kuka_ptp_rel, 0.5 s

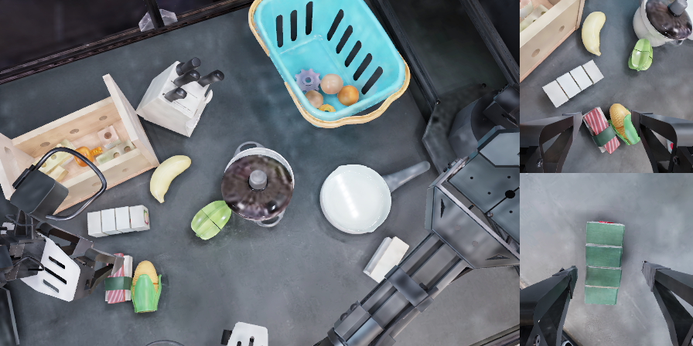R joints 23 42 -29 -16 67 62, -187 78 45, 16 25 -96, 83 -55 -1, 64. L joints 7 -28 59 -1 26 -40, 32 190 96, 6 -53 -85, -68 -64 35, 60. Camera -97 -1 704, 25 -10 -96, -35 -94 1

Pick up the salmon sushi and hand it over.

L: PTP_REL {A1 3.31, A2 9.34, A3 -8.92, A4 -5.03, A5 14.97, A6 -6.49}
L: GRIP(53.1)
